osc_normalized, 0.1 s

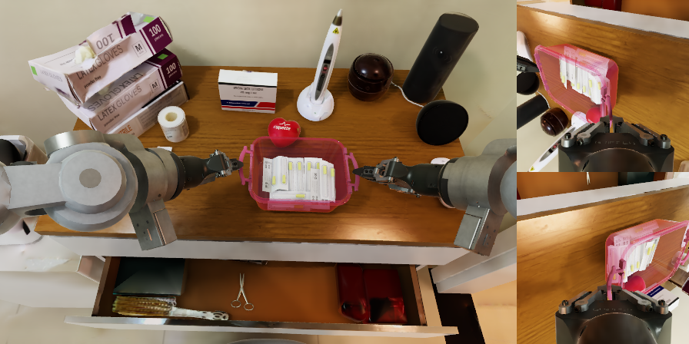R 419 -150 81, 48 50 -72, 4 81 58, 7. L 423 72 99, 50 -51 -70, 0 81 -59, 6. Camera 113 38 627, 49 0 -87, 1 -100 1

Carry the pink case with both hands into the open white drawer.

[-0.040, 0.014, 0.028, 0.015, 0.040, -0.001, 1.00, -0.040, 0.019, 0.012, 0.004, 0.043, 0.001, 1.00]
